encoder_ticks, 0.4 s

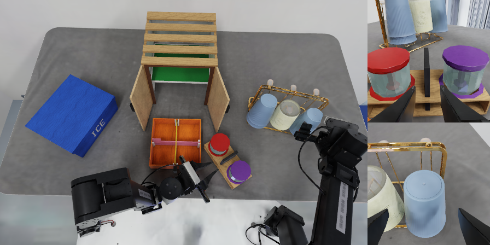R joints -32 56 37 -14 -16 -8, 298 -432 159, 79 -19 -58, -25 -97 -2, 77. L joints -71 111 27 74 -14 -1, 177 -98 78, 53 -83 -18, -85 -53 -1, 27. Camera 1 1 855, 40 0 -92, 2 -100 1
1686,2691,2465,1884,1865,1954,77,1238,3306,2358,2894,1891,2042,27

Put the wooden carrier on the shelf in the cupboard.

1686,2691,2467,1890,1861,1953,75,1238,3306,2358,2894,1891,2042,26
